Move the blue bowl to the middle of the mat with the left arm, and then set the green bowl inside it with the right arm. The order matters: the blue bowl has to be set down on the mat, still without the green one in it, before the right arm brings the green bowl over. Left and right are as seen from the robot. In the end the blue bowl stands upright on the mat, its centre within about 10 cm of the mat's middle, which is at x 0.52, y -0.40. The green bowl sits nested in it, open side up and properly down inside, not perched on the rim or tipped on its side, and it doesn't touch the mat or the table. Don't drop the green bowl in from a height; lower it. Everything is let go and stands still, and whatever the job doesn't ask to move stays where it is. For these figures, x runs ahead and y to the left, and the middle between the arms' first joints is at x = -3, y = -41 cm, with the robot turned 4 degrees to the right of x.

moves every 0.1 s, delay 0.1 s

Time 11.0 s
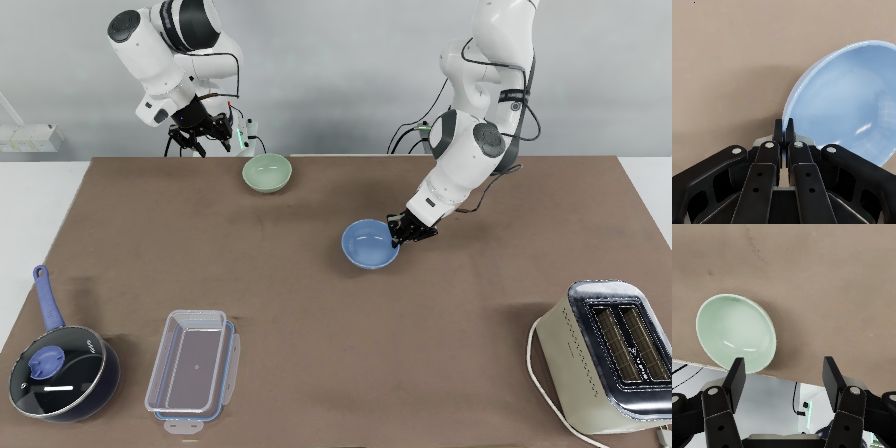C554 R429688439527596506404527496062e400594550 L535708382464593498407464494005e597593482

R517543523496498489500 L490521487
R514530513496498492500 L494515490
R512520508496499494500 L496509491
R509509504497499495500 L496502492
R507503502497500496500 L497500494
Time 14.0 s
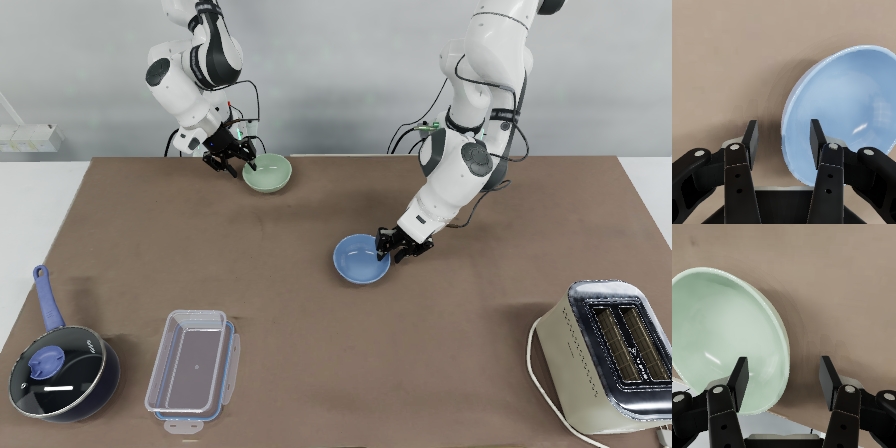C554 R440712448538593501408538493045e394593548 L534711377464593496407464493058e596595478

R497505494501499502460 L532448513501500500515
R497504494502499502470 L534450516501501500514
R498503494502500501480 L536453519501501499514
R499502496502500501490 L530465518
R500502499501500500495 L531468520501502500512
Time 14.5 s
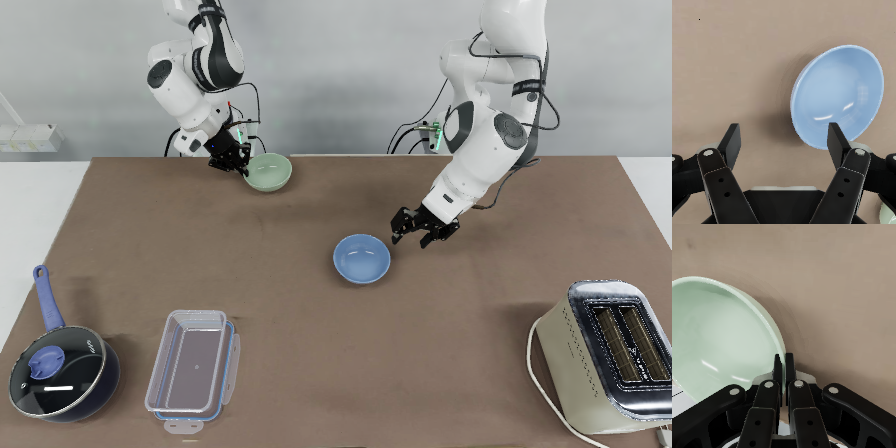C554 R439713446536593502407536493005e397592546 L544694377464593496407464492073e600591487

R500501501501500500495 L533469523501502500512
R500501503500500500495e506501503 L538466524501502500511
R500501504e506502505 L540465525
R499501504 L539465526
R499501505 L528475524500503500500
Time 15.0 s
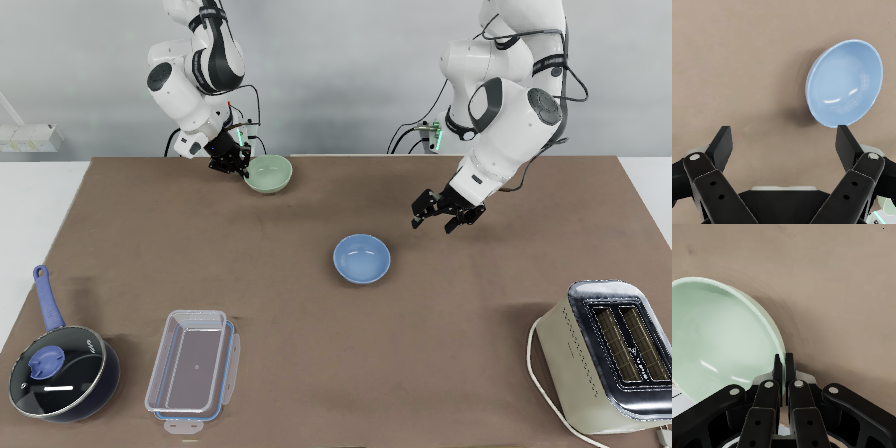C554 R439713445536593502407536493005e398591544 L555683380465593496407464490084e602589494

R499501505 L518485521500503500500
R499501505 L509494518501504500500
R499501505 L506498516501504500500
R499501505 L505498515501504500500
R499491505 L505496512
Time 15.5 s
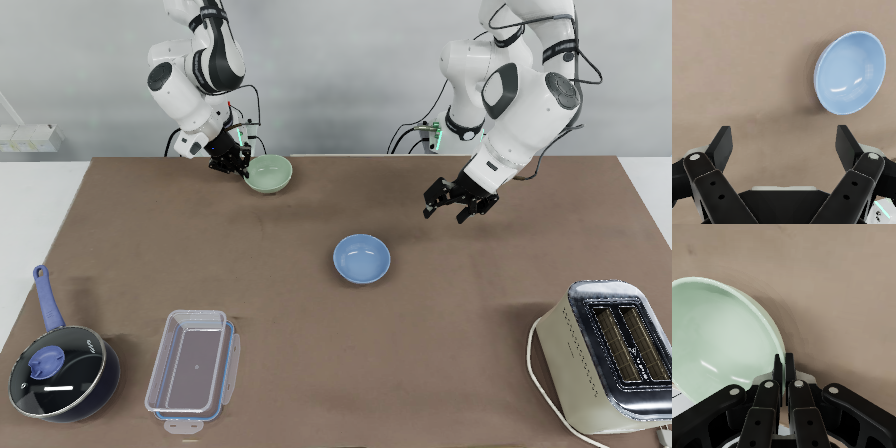C554 R439713445536593502407536493005e399591544 L558681383465594497407465491084e604587499

R499483505 L505495509
R499478504 L503495506
R499472501 L501497503
R498470499
R497472498 L499501498
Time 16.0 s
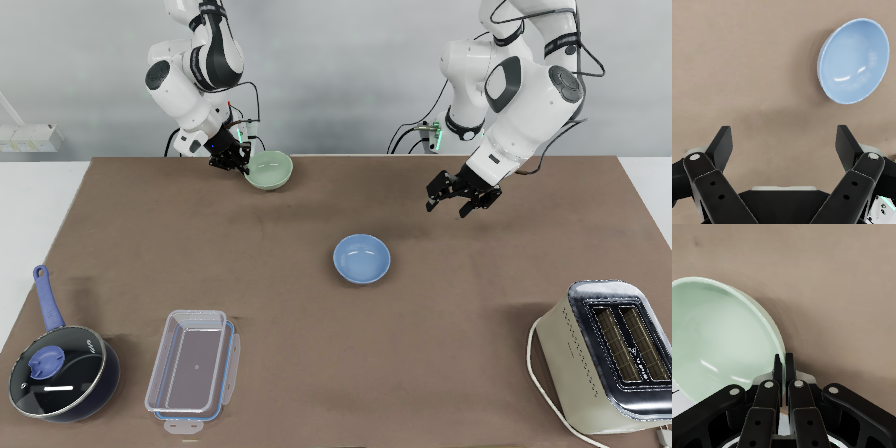C554 R440710446538592505408538493005e400592546 L560679386465594497407465493084e604587501

R496475499498501502495e503513526 L498502498
R496477499498501503495e504512524 L498502497
R495478499499501503495 L498502497
R496478499499502503495 L498502497
R496480499499502502495 L498501497
